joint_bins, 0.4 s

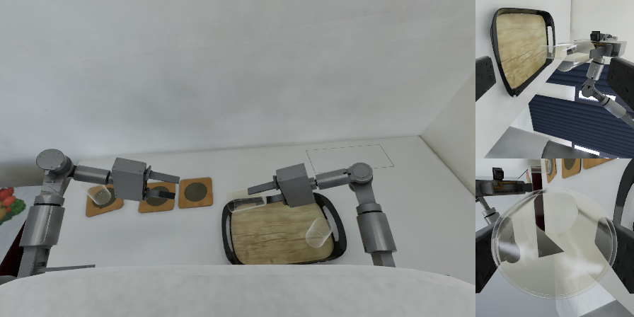R joints 122 -86 -90 -69 71 96 10, 441 -64 237, -1 92 -38, 0 -38 -92, 66. L joints -105 -87 87 -94 -75 98 -17, 469 206 245, 1 -94 -33, -1 -33 94, 94. Torso joints 344. Base. Head 0 50. Camera 60 -2 871, 65 -1 -76, -1 -100 0

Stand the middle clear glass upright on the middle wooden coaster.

115 111 145 168 166 120 82 163 146 91 119 136 113 118 153 254 128 128 128 128 128 128
